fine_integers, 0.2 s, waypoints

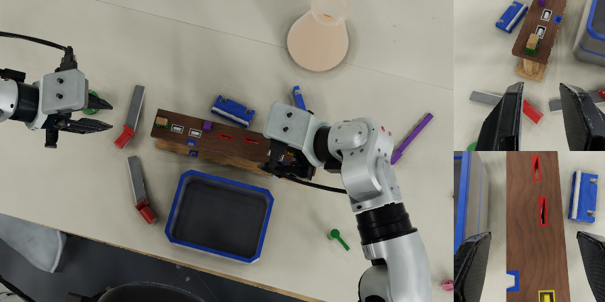R 333 -57 95, 2 69 -73, 100 -6 -3, 58. L 313 179 142, 18 -74 -65, -97 -26 2, 24. Camera 102 -44 918, 25 6 -97, 22 -98 0
33298,-5666,9481,-18427,-17088,-7059,5792,31315,17908,14234,19503,-14890,8874,2367

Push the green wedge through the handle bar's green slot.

31502,-7458,12868,-18947,-15893,-7699,2868,31304,17892,14232,19533,-14880,8890,2448
